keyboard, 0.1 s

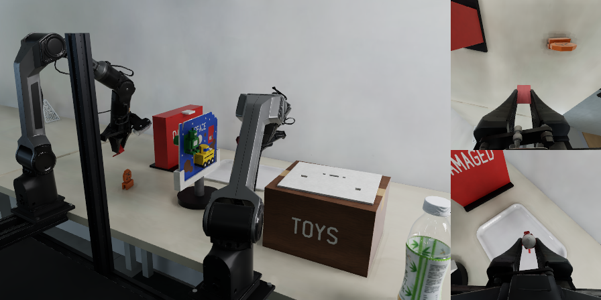R 99 392 1203, -23 75 62, 93 -1 36, 27. L -352 383 1194, -19 96 21, -37 13 -92, 24. Camera 491, 0 31 95, 100 0 0

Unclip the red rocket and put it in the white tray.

R> a3 f11 w2 k1 x11 L> a11 f4 w4 j2 x24
